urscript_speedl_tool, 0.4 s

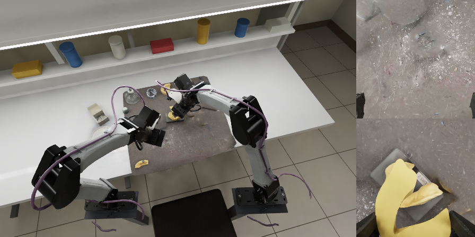R -5 823 554, -32 92 23, 59 0 81, 57. L -131 792 400, 12 91 39, 95 1 -31, 89. Camera 908, -1 85 52, 100 1 0

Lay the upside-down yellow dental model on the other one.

speedl(in_tool([0.023, 0.000, 0.041, 0.00, 0.00, 0.00]), a=5) # right
rq_move(131) # right
speedl(in_tool([-0.001, 0.000, 0.000, 0.00, -0.01, 0.00]), a=5) # left
rq_move(1) # left
